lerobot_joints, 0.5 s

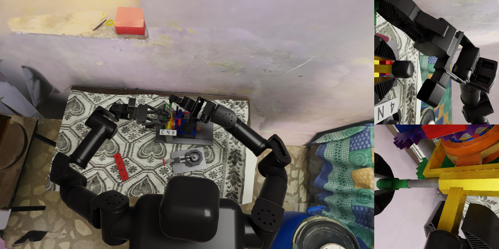R joints -59 -26 66 -87 49 -14 32, 561 107 157, 47 72 -51, -1 58 81, 17. L joints -38 57 -47 -91 49 -1 -64, 446 122 182, -1 -97 -23, -100 1 0, 23. Camera 68 15 1243, 32 1 -95, 6 -100 1
{"right_j1.pos": -59.0, "right_j2.pos": -26.1, "right_j3.pos": 66.0, "right_j4.pos": -87.1, "right_j5.pos": 48.9, "right_j6.pos": -13.9, "right_j7.pos": 32.4, "right_grip.pos": 18, "left_j1.pos": -37.8, "left_j2.pos": 56.8, "left_j3.pos": -46.7, "left_j4.pos": -91.4, "left_j5.pos": 49.4, "left_j6.pos": -1.2, "left_j7.pos": -64.4, "left_grip.pos": 25}

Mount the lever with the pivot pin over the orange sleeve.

{"right_j1.pos": -58.3, "right_j2.pos": -26.8, "right_j3.pos": 65.9, "right_j4.pos": -88.9, "right_j5.pos": 49.1, "right_j6.pos": -13.1, "right_j7.pos": 33.0, "right_grip.pos": 0, "left_j1.pos": -37.8, "left_j2.pos": 56.8, "left_j3.pos": -46.7, "left_j4.pos": -91.4, "left_j5.pos": 49.4, "left_j6.pos": -1.2, "left_j7.pos": -64.4, "left_grip.pos": 25}
